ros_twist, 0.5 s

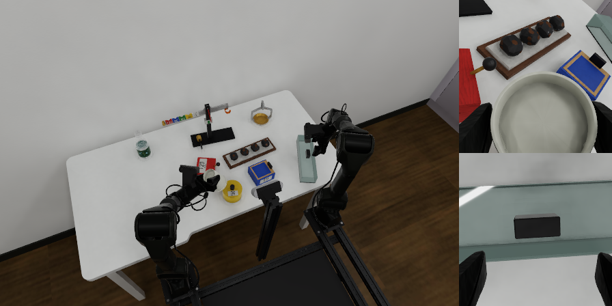R 261 -418 111, 14 9 -99, 86 -51 7, 67. L 276 66 162, 46 -79 -41, -68 -61 41, 59. Camera -316 243 1181, 53 -23 -81, -40 -92 0

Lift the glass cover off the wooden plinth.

right_twist: {linear: {x: 0.015, y: -0.056, z: 0.028}, angular: {x: -0.44, y: -0.38, z: -0.37}}
right_gripper: {position: 0.093}
left_twist: {linear: {x: 0.001, y: -0.059, z: 0.019}, angular: {x: -0.44, y: 0.44, z: 0.24}}
left_gripper: {position: 0.058}
